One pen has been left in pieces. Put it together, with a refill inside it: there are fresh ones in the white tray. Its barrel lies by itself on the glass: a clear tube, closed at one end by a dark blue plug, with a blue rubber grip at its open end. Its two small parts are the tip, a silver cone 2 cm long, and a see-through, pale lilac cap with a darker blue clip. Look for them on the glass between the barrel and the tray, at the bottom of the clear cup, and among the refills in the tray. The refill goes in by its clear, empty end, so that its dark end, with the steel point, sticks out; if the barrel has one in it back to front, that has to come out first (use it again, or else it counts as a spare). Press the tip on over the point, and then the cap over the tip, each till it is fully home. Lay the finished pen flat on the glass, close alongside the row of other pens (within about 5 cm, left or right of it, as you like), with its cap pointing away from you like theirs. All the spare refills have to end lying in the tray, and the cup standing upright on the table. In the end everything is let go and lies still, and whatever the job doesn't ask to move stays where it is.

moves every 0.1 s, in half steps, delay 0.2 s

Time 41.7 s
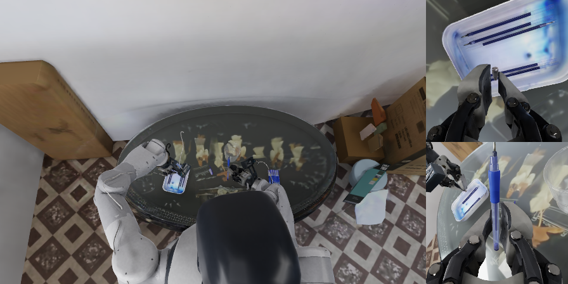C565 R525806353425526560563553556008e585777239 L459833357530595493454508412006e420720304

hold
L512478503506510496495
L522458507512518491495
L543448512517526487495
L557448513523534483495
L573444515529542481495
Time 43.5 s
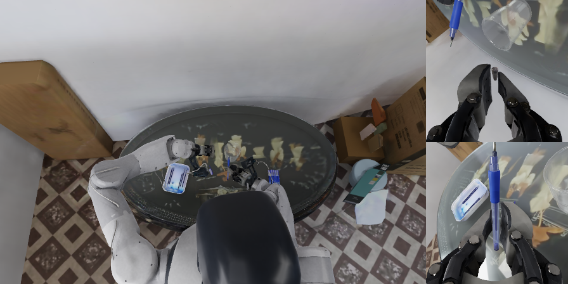C565 R525806353425526560563553556008e585777239 L513793371570568522429565526006e421707309

L572472501536522494495e524514509
L548492490526514493495
L523512481516510497495
L505522480506504500495
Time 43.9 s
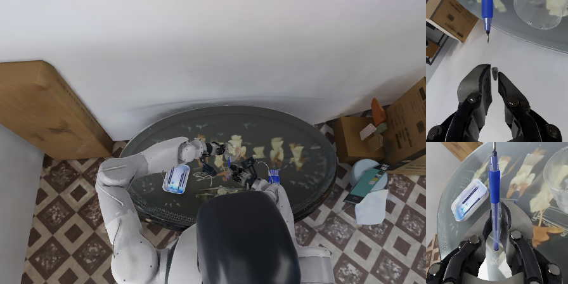C565 R525806353425526560563553556008e585777239 L529785372578556528440554558006e426708311

L503516484
L502508492
L500504496
hold
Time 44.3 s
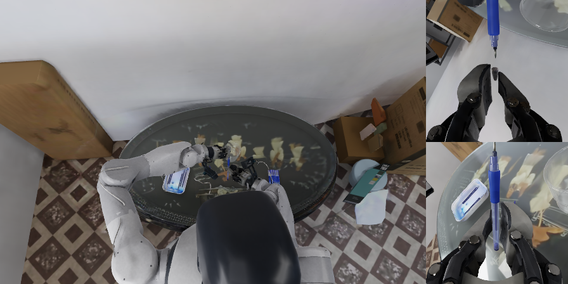C565 R525806353425526560563553556008e585777239 L530788369578556527441553561006e426710311

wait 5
L498502500
L498506498
L498510494
L498512492
L499516486
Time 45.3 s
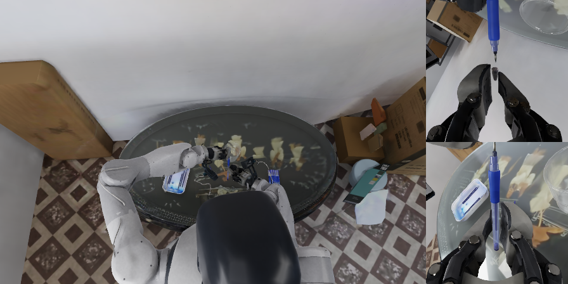C565 R525806353425526560563553556008e585777239 L530789368578555528441553561006e426710311

L499518484
L499518482e506496504
L499516486e506492504
L502510490
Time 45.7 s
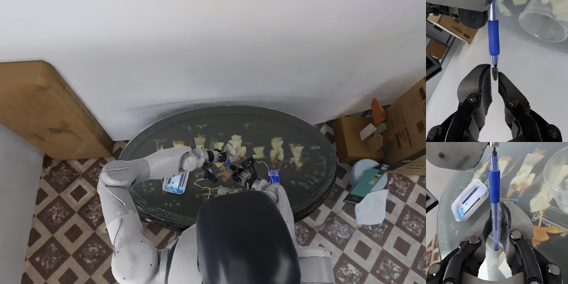C565 R525806353425526560563553556008e585777239 L529793366578555528441553560006e426711310

L502510490
L501512486
L501516484
L499518484
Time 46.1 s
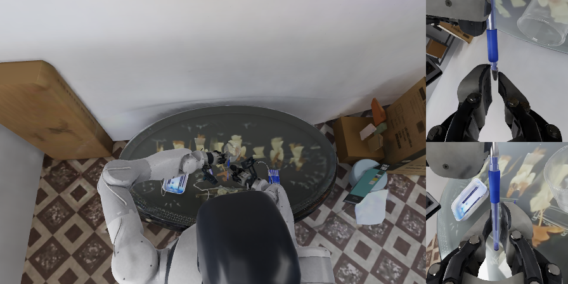C565 R525807353425527560563553556008e585777238 L530794365579555529441553561006e427711311

L499516486
R500496502 L499518484e510494506
R500496502 L499516484e510492506
R498494502 L499514486
